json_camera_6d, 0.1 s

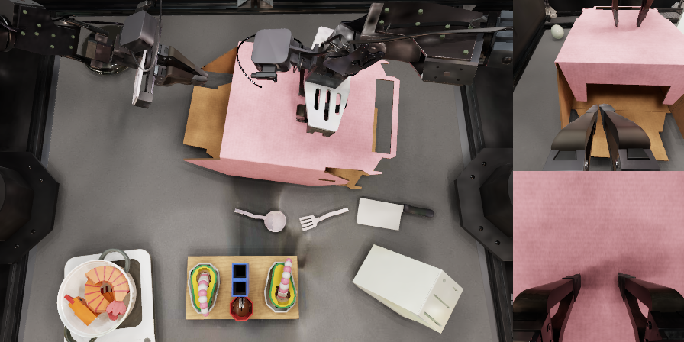R 75 -105 605, -25 20 95, 12 -96 23, 37. L -99 -166 663, 89 18 41, -9 97 -23, 0. Camera 698, -1 -24 -97
{"right": {"position": [0.075, -0.105, 0.605], "rotation": [-0.960, -0.175, -0.221, 0.122, -0.965, 0.233], "gripper": 0.037}, "left": {"position": [-0.099, -0.166, 0.663], "rotation": [0.439, -0.172, -0.882, -0.087, 0.969, -0.232], "gripper": 0.000}}

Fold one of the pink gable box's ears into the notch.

{"right": {"position": [0.075, -0.105, 0.617], "rotation": [-0.966, -0.174, -0.193, 0.127, -0.964, 0.234], "gripper": 0.038}, "left": {"position": [-0.101, -0.201, 0.669], "rotation": [0.458, -0.156, -0.875, -0.107, 0.968, -0.228], "gripper": 0.000}}
